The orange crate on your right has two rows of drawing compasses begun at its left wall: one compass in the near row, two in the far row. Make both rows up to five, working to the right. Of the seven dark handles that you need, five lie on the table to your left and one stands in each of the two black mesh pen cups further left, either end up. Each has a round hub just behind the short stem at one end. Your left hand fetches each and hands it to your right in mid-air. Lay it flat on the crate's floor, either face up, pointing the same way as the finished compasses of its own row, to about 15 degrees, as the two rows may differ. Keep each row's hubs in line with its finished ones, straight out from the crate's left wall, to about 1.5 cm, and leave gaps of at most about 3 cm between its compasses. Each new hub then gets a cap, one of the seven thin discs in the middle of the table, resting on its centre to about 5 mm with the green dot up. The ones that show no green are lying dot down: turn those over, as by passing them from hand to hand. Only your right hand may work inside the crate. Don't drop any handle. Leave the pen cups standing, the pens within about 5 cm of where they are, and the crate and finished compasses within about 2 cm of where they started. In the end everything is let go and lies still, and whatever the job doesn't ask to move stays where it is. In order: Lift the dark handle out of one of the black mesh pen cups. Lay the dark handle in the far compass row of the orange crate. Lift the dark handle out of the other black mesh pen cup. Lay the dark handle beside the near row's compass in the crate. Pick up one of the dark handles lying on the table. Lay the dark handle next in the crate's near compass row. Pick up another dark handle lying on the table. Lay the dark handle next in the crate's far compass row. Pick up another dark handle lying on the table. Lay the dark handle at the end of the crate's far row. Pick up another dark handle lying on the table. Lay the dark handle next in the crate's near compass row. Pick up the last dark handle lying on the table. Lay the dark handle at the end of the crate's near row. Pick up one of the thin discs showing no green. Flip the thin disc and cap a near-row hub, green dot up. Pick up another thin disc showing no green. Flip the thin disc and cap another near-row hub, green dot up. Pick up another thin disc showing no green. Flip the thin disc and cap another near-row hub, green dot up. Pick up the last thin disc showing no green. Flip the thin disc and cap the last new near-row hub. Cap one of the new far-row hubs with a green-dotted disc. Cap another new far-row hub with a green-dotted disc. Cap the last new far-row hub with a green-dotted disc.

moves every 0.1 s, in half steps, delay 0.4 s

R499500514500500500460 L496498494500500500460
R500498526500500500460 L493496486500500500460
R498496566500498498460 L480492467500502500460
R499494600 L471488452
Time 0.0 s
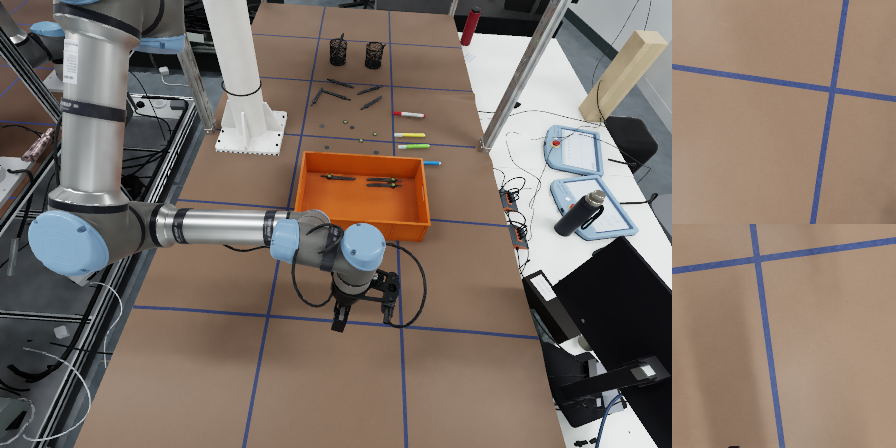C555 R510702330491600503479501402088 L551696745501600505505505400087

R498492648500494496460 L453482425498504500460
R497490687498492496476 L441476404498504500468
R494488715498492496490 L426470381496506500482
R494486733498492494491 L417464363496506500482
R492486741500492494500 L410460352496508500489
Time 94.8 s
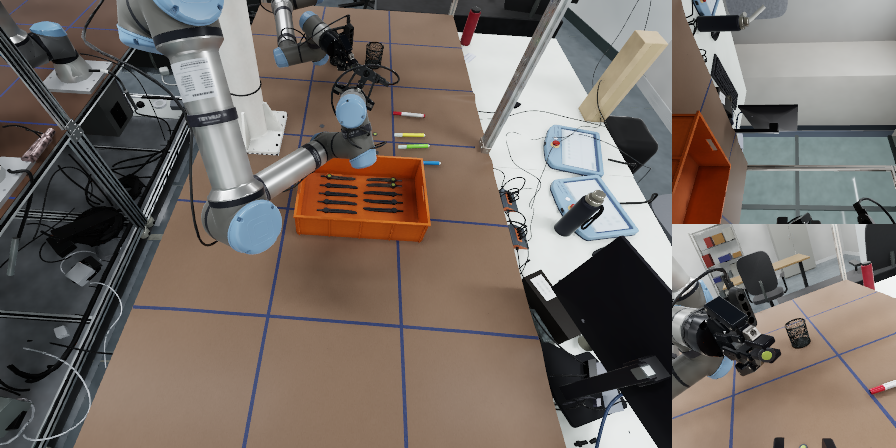C555 R521670506508538592594529480031 L523668535556504417500400495019

R497494516515498487500 L499498488
R499498508508500493500 L500500494
R498500506 L500500496
R500500504
hold
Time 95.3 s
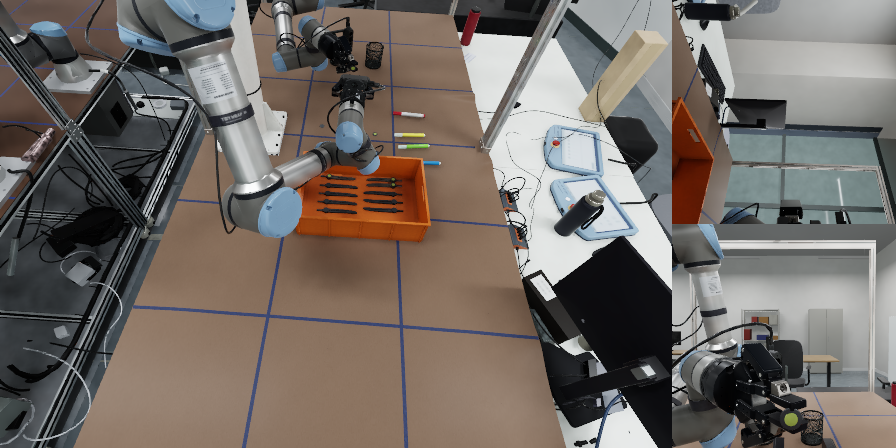C555 R520666517507503600600502493031 L522665529556500417500400500019

hold
R499500514
R496500528
R496498552
R495498573
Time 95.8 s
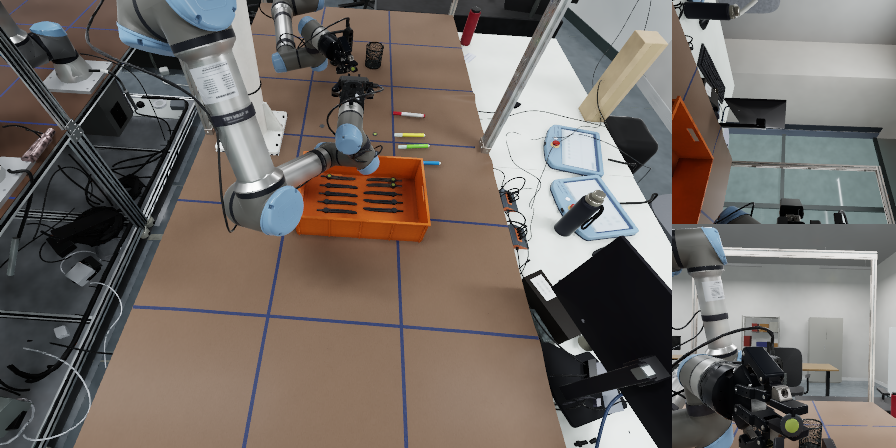C555 R520665517507500600600500493031 L522665529556500417500400500019

R495498573
R498498566
R499500546
R500500528
R501500514
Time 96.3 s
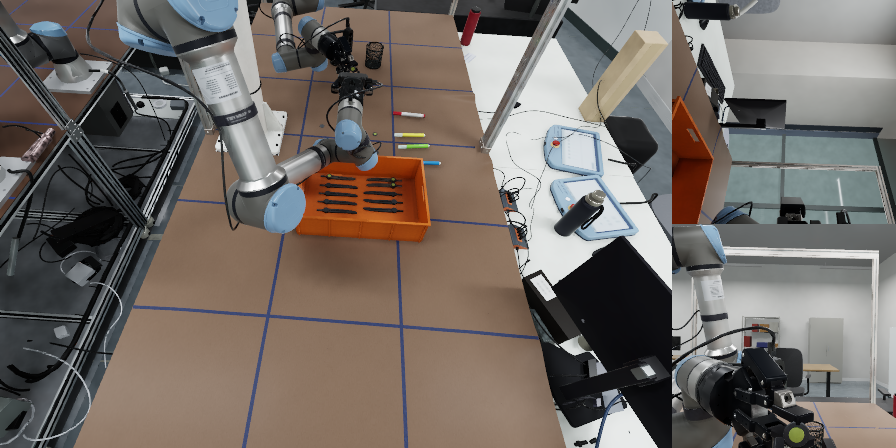C555 R520665524507500600600500493031 L522665528556500417500400500019

R500500506
hold
hold
hold
R499500492
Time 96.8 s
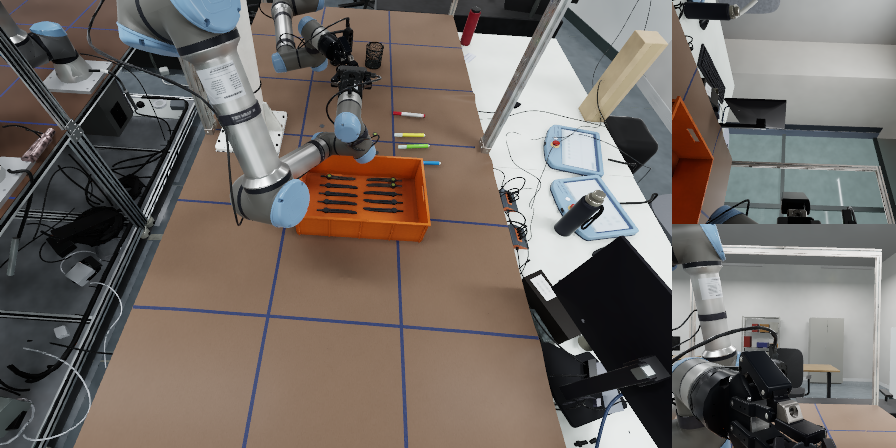C555 R519665530507500600600500493031 L522665528556500417500400500019

R501498488
R499498488
R501498488
R501498492
R502498494
R500498496
R500498496
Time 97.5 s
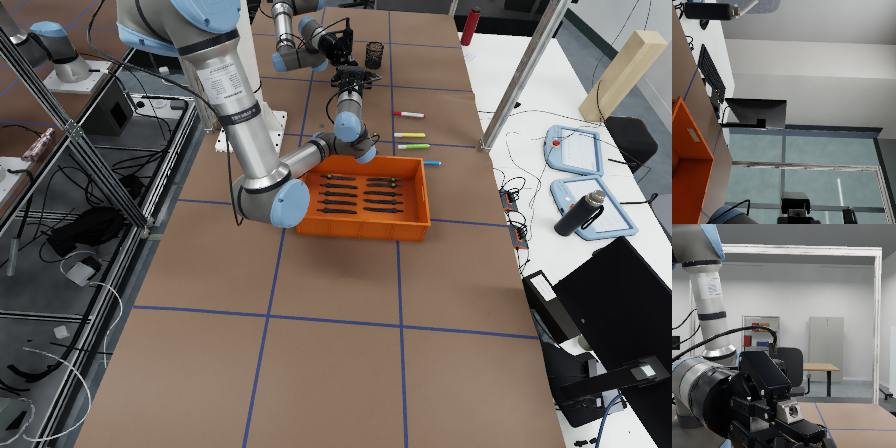C555 R519665529507500600600500493031 L522665529556500417500400500019

R500498496
hold
R500500498500500500470
R500500500500500500470
R500500500500500500470
hold
R500500500500498500480
R500500500500498500481
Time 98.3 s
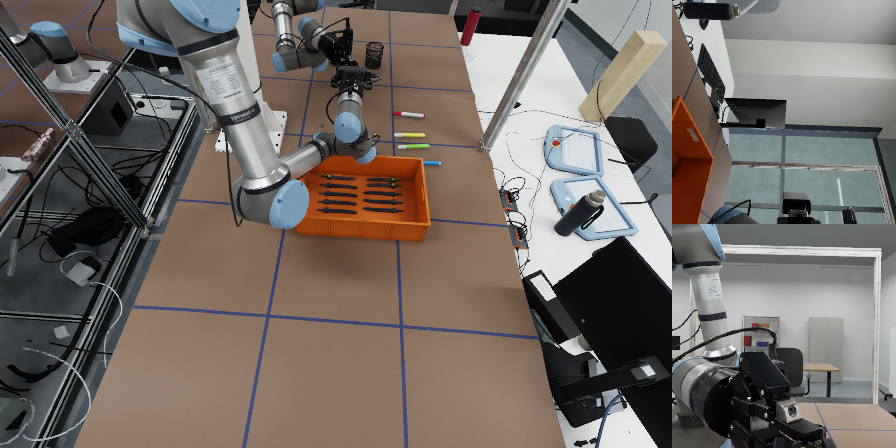C555 R520665529507500600600500493031 L522665529556500417500400500019

R500500500500498500481
R500500502500500500481
hold
L502500500500498500514
L502498500500498500511
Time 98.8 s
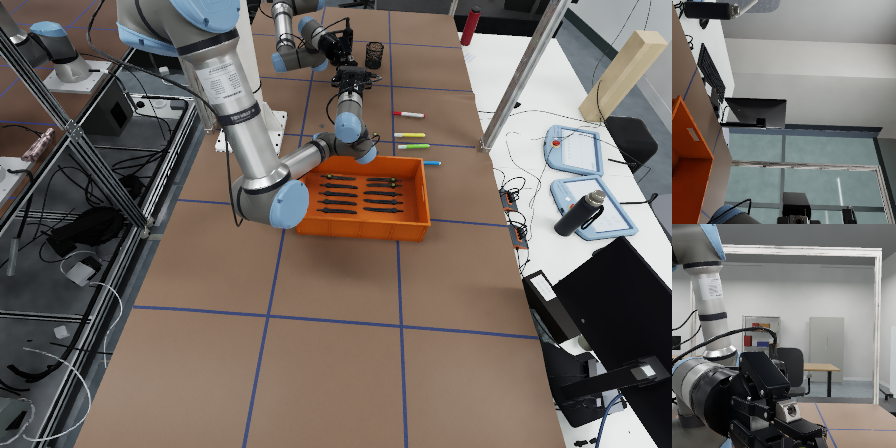C555 R520665529506500600600500494020 L522665529556500417500400500019

R499500488 L499500510500498500511
R498500474 L495500518500500500511
R492506436486500501490 L485510539506500498509
R489512402474500502490 L474520560512500495500
R479528365436500504490 L457558569533502488500
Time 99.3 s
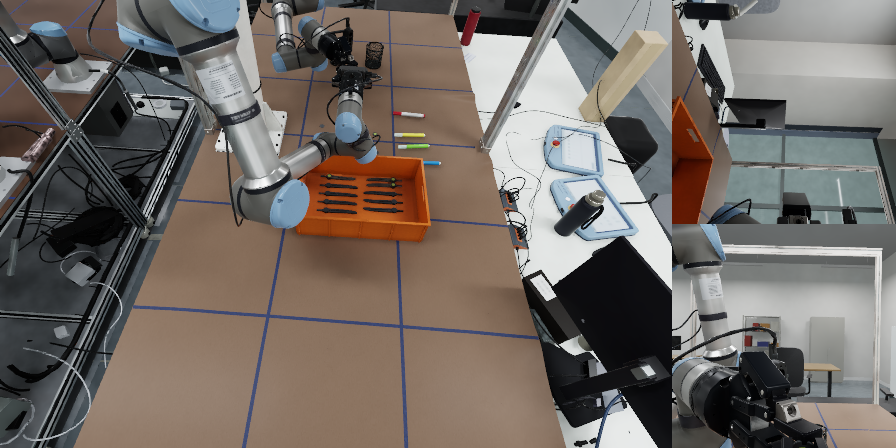C555 R520665529506500600600500494020 L522665529556500417500400500020

R471540340402500507490 L441592572555502482500
R465558330380500506490 L426628569574506475500
R464550356394500507490 L439608550565506480500
R463556362394500507490 L433624549572508475500
R462548384412498508490 L452592533555506482500
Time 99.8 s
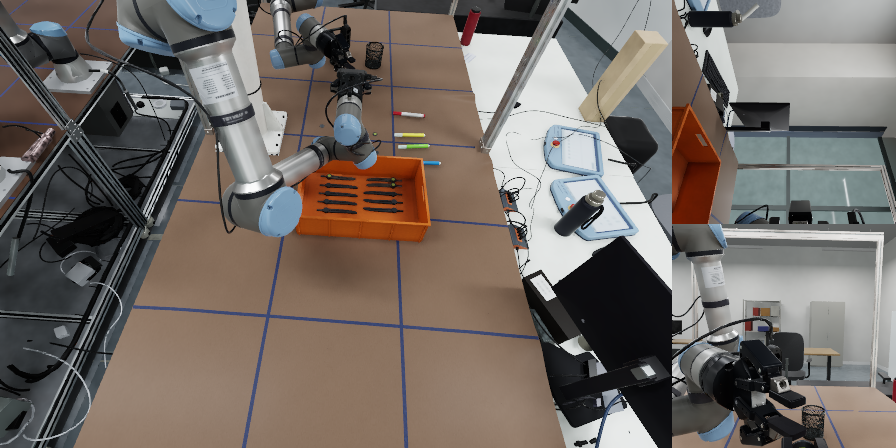C555 R518666518506512599600500494020 L519668535556503418498400494030

R458572383406498508490 L442610538565508480500
R461566400422498507490 L456584527549508485500
R457590391412498508490 L446606534563510482500
R462576408428498507490 L458582527549508485500
R453608397416498508490 L446604534563512482500
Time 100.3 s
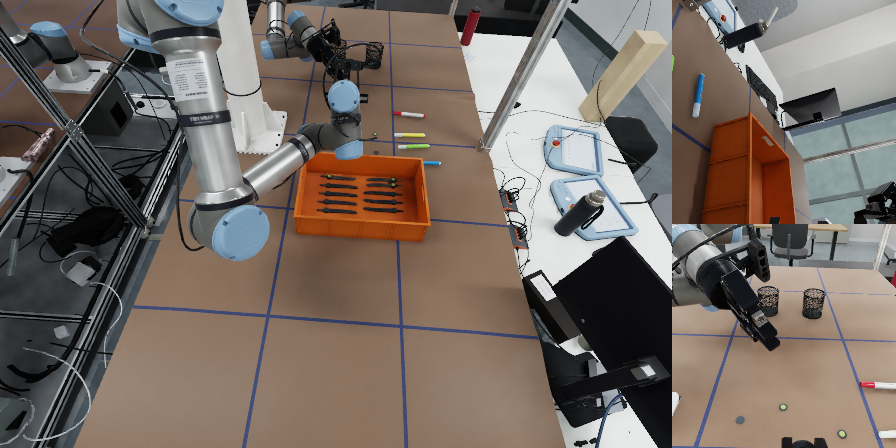C555 R514675496506566575600498494020 L510686543556527422485410458030

R444632385408498506490 L435624542575516479500
R442662386406498506490 L423648549589520478500
R442682388410496506490 L414666556599524477500
R454690413430496505490 L412670558603526479500
R466694436448496503490 L412670560603528481500
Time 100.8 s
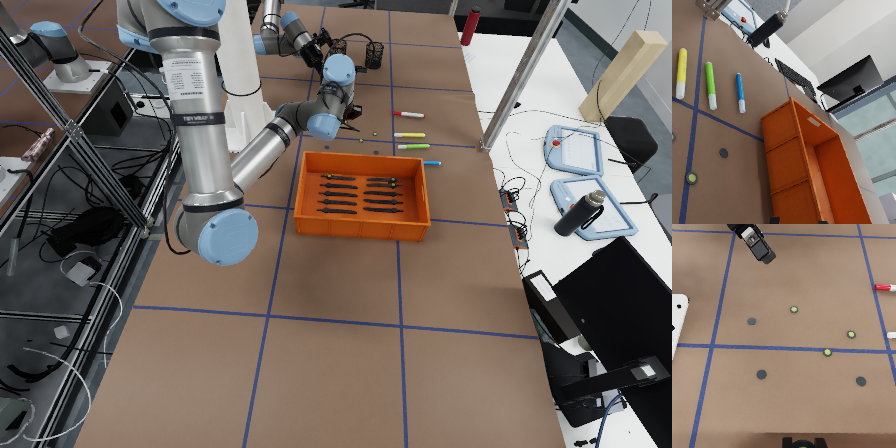C555 R508689482503591541600499494020 L502701548556545430475429435030

R477688459468498502490 L422650555591526486500
R486680477482498501490 L429632547582524491500
R491646487490500501490 L444600536562518494500
R495616492 L458578529548514495500
R496576496 L473550518530508498500
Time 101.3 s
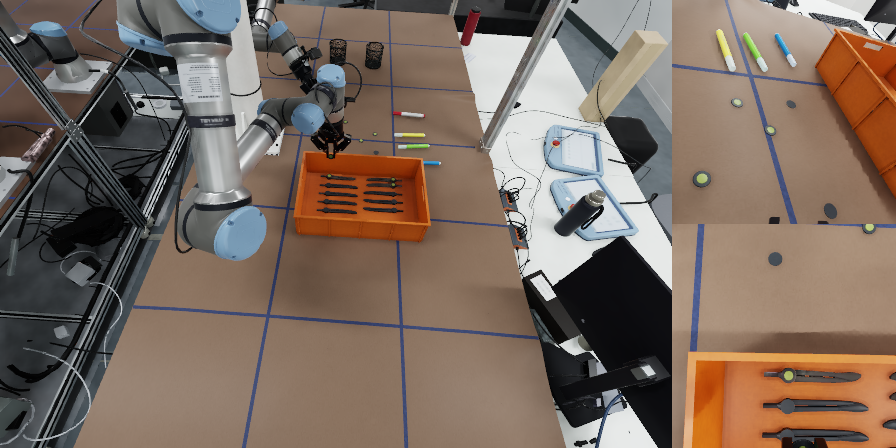C555 R502714469501600506600500495020 L491723555555567450461468414030

R498548498 L483530511518506499500
R498526498 L490518507510502499500
R498514498 L494510502
R498508500 L496506500
R498504500 L498504500
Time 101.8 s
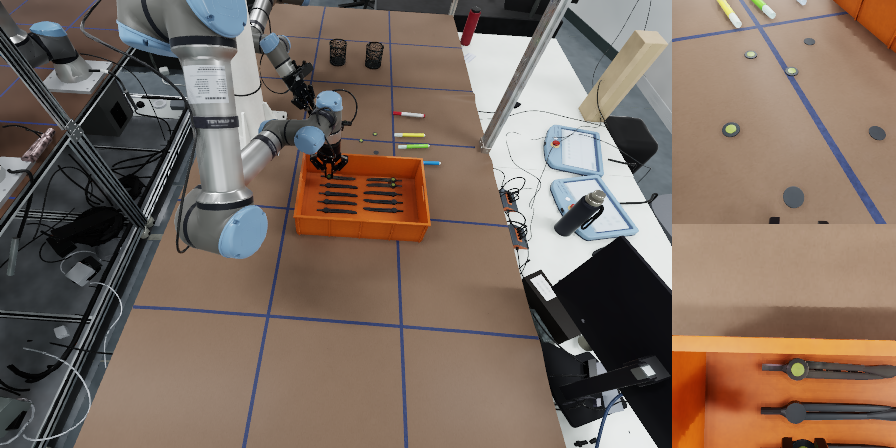C555 R501734467500600500600500496020 L483738560554578468453497412030

hold
hold
hold
hold
hold
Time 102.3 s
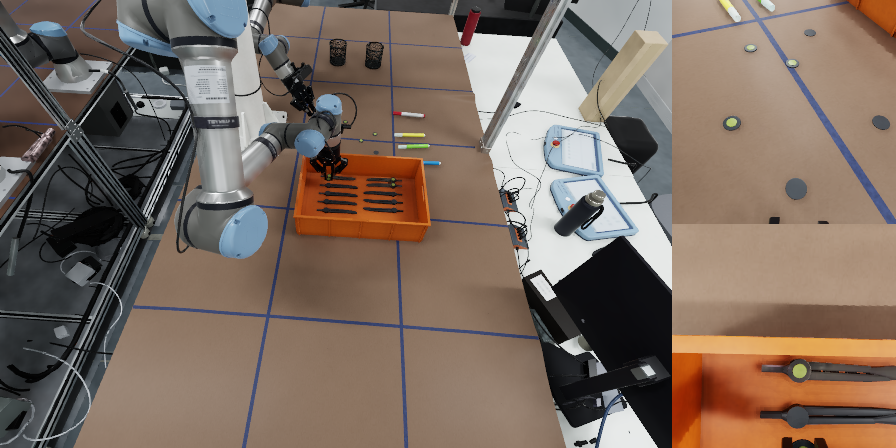C555 R501736467500600500600500496020 L483739561554579470452500412030

R500506502 L510502495
R500514506 L519504489
R501534510 L546512473
R501550516 L571518459
R501554516 L573536459
R501554512 L570548461
R501544508 L548548473
R500534506 L531544484
